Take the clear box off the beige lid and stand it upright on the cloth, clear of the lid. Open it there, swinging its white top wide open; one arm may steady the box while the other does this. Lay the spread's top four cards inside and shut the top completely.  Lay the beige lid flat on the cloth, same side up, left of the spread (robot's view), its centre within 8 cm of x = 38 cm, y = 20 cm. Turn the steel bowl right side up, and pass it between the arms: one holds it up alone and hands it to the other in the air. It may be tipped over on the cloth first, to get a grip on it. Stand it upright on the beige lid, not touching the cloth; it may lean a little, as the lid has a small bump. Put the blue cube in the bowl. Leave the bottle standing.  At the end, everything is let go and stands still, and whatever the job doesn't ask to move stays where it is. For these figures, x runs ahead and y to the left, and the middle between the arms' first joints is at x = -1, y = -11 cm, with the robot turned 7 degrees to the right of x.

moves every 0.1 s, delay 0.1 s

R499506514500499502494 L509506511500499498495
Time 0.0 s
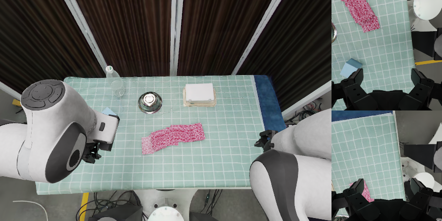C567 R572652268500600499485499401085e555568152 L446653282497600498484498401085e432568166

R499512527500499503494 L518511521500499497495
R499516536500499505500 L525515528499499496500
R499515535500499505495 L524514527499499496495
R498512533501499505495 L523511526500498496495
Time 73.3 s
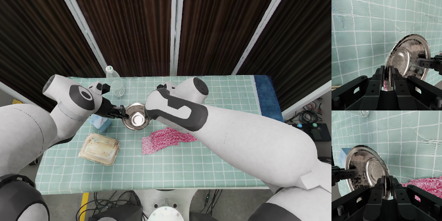C567 R478696322442582501582558499009e555578237 L453695321554584498584446500011e434566232

R500500499500501500527 L500500501501500500489
R500500500500501500527
R501499500500500500526
R502498500500500500517
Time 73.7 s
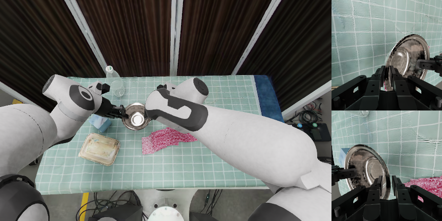C567 R478696322442582501582558499018e555578237 L453695322554584499584446499010e434566232

R511486500500500499509
R519474499
R520472498
R520481496 L487501491
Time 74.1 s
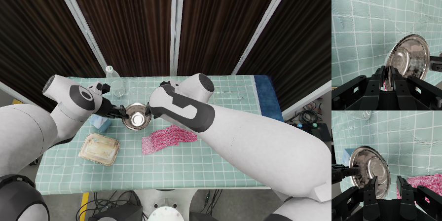C567 R483689322443582501582557499036e556574232 L453695322554584499584446499010e434566232

R521490496 L475501483
R527487495 L466501477
R518488496 L480499486
R516490495 L483501488
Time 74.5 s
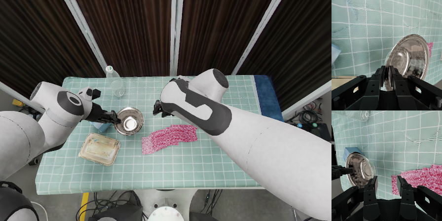C567 R492683321443582501582557499036e558570226 L444695316555584500584445499010e432565229

R519493495 L479502485
R529489495 L467502478
R519491496 L479499485
R504497497 L483500487
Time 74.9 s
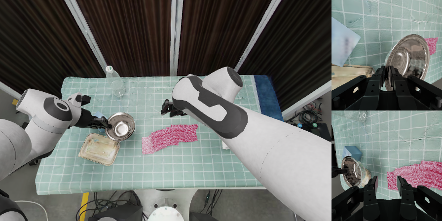C567 R501679320443582501582557499036e558568221 L434696309555584500584445499010e430564226

R497502499 L480502485
L468502478
L478499485
L482500488
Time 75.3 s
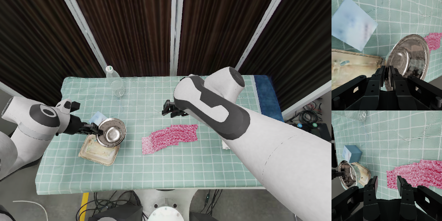C567 R501679319443582500582557499036e558567220 L425696303555584500584445499010e428563223

L479504486
L467506479
L479503486
L483509492
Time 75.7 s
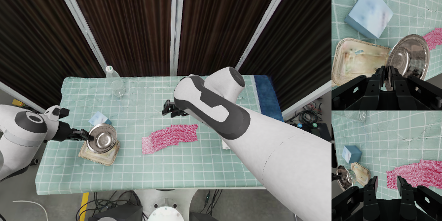C567 R501679319443582501582557499036e558567220 L416698297554584500584446499010e426563222

L480516493
L474518490
L478520494
L486519500
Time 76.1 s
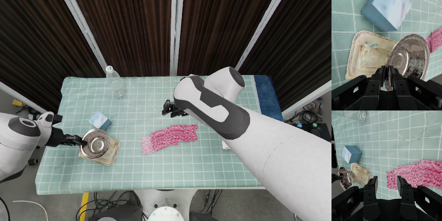C567 R501679319443582501582557499036e558567220 L407703293554584500584446499010e423565227

L487521501
L489517501
L492512502
L493512502
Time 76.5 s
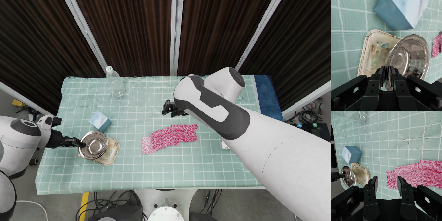C567 R501679319443582501582557499036e558567220 L403710293554584499584446499010e420568233

L494512502
L495509502
L496507502
L497506501
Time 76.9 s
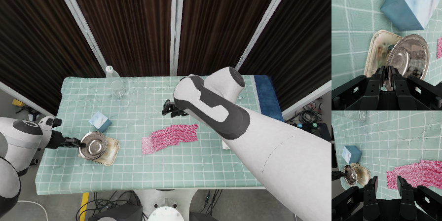C567 R501679319443582501582557499036e558567220 L401714293554584499584446499010e419570237

L498506501
L499507501
L499506501
L499505501
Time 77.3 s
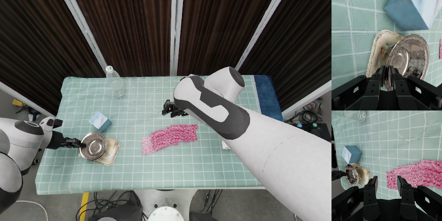C567 R501679319443582501582557499036e558567220 L400717293555584499584445499010e419571239

L499502501499500500522
L499503501499500500522
L499502501499500500521
L499501501500500500512
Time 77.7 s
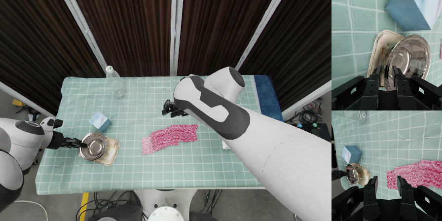C567 R501679319443582501582557499036e558567220 L400717293555584499584445499024e418572240

hold
hold
hold
L488483500500500500506
L477465500500500500506
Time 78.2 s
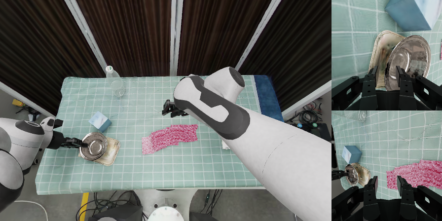C567 R501679319443582501582557499036e558567220 L400717294555584499584445499032e418571239

L481460505501504503512
L495471510503507506507
L514489518504509510512
L517494519506510511507
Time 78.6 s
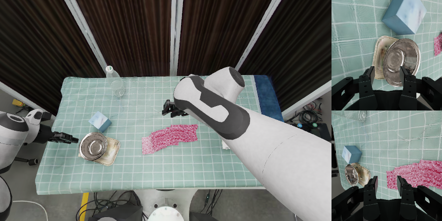C567 R501679319443582501582557499036e558567220 L395704297550587499586451491046e420567231

L517493518507511512513
L517493518507511511508
L518493519507511511512
L518493519507511511507
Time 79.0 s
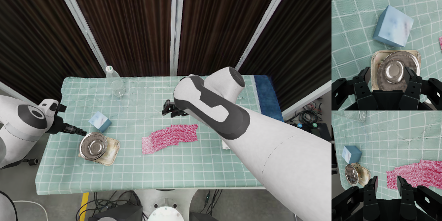C567 R501679319443582501582557499036e558567220 L402701306535594502590467471061e426565227

L517493519507511512512
L517493519506510512507
L509496510503505507505
L508497509503505506511
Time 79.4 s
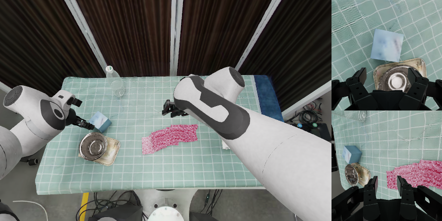C567 R501679319443582501582557499036e558567220 L408698314522597507588484456074e429563224

L507498509505507507511
L511497512505507507508
L509504507502504504500
L501507505501502503500
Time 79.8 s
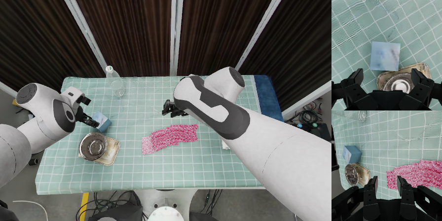C567 R501679319443582501582557499036e558567220 L413697319514598512585495447085e431563224

L502509505
L505507505501501502500
L504505505501501501500
L503506505501501502500
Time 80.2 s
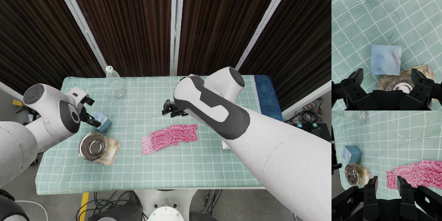C567 R501679319443582501582557499036e558567220 L414699320511599513584497446085e431564226

L503507504
L502505504500501501500
L501502502
hold
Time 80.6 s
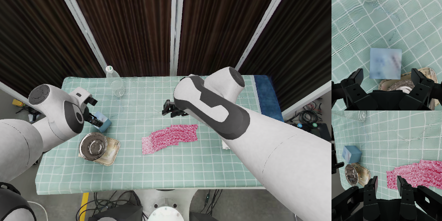C567 R501679319443582501582557499036e558567220 L415701322510599513583499444085e432565228

hold
hold
L500512503500502500500
L499521505
L499519506
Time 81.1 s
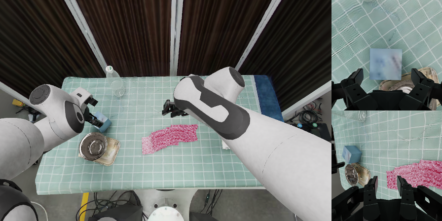C567 R501679319443582501582557499036e558567220 L415702322510599513582499443085e432565229

L500514504
L502509503
L501514502
L501510503
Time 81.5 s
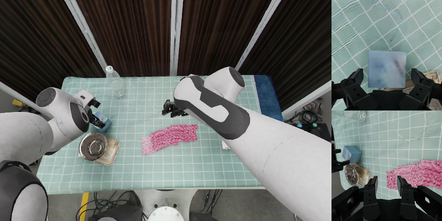C567 R501679319443582501582557499036e558567220 L415710323510599513582499443085e432568236

L500506503
L500504502
L500508501
L501508503
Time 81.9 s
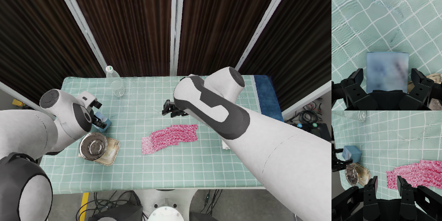C567 R501679319443582501582557499036e558567220 L415713324510599513582499443085e432569239

L501507503
L500505502
L499504501
L500502501
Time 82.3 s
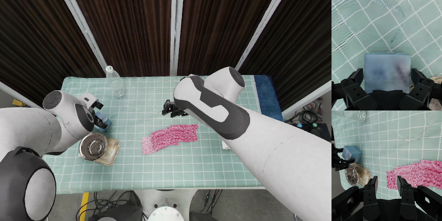C567 R501679319443582501582557499036e558567220 L416715324510599513582499443085e432571242

L500501502500501500465
L500501501500501500465
L499501501500500500468
L500500500500500500478
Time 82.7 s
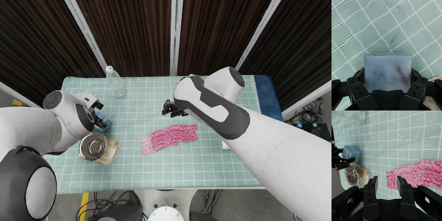C567 R501679319443582501582557499036e558567220 L416716325510599513582499442070e432571242

L500501500500500500483
L500500500500500500483
L500479500500500500483
L500458500
L500445492
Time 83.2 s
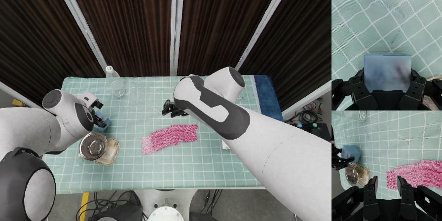C567 R501679319443582501582557499036e558567220 L416711325510599514581500442067e432569239

L498450483
L497476472
L497491466
L498500464
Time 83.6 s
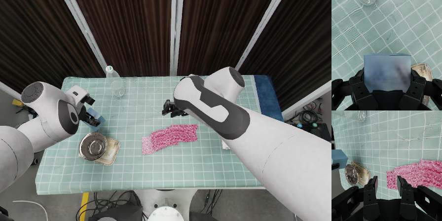C567 R501679319443582501582557499036e558567220 L415695318510599513581499442067e432562220

L496499466
L496498466
L496500466
L497508470
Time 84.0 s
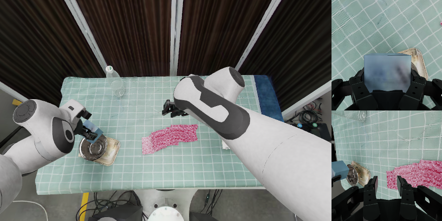C567 R501679319443582501582557499036e558567220 L414695304510599513582499442067e431560210

L498513476
L498516481
L499514491
L500513498
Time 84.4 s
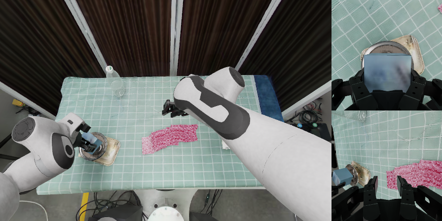C567 R501679319443582501582557499036e558567220 L413700294510599513582499442067e431560205

L500514501
L500511501
L499507501
L500505501
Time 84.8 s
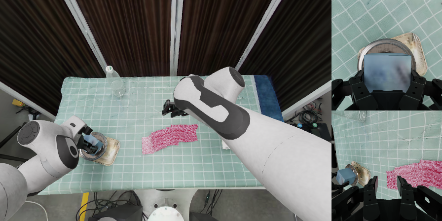C567 R501679319443582501582557499036e558567220 L413705294510599513582499442067e431561210

L500506501
L500507501
L500506501
L499504501
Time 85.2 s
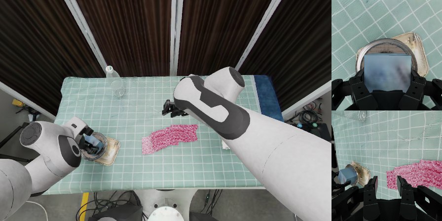C567 R501679319443582501582557499036e558567220 L413707293510599513582499442067e431561214

L500502501
L500501501500500500518
L500501501500500500518
L500501500500500500518
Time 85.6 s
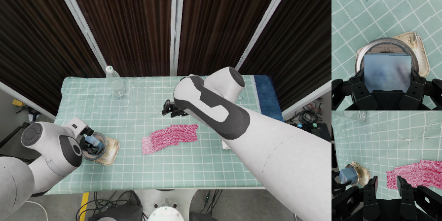C567 R501679319443582501582557499036e558567220 L413708294510599513581499442067e431561215

L499501500500500500510
hold
hold
hold
